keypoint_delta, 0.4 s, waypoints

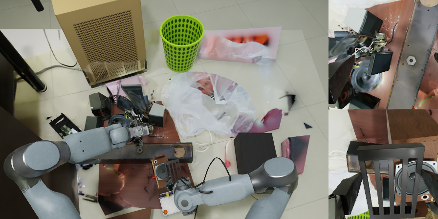R 38 1216 263, -11 89 44, -98 -1 -22, 78. L -135 1143 489, 24 87 42, 26 36 -90, 96. Camera 1528, -1 88 48, 100 2 0

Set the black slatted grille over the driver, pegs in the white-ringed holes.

R465502502481495504514497506 L500500500501502496499498504
